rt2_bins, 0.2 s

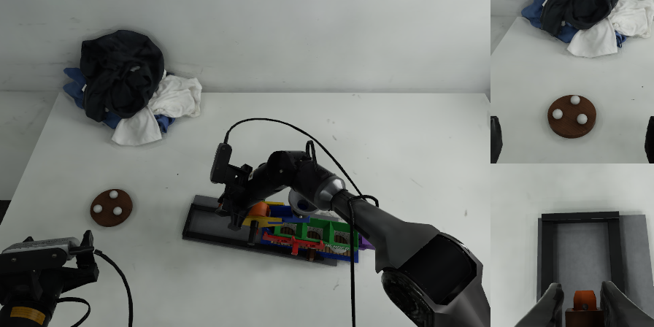R 367 72 115, 10 55 -83, 98 -18 0, 19. L 228 318 259, 91 14 -40, 13 -99 -4, 83. Camera 18 25 774, 57 0 -82, 0 -100 0

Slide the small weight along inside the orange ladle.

0 129 132 129 130 127 127 234 128 128 128 128 128 128 43
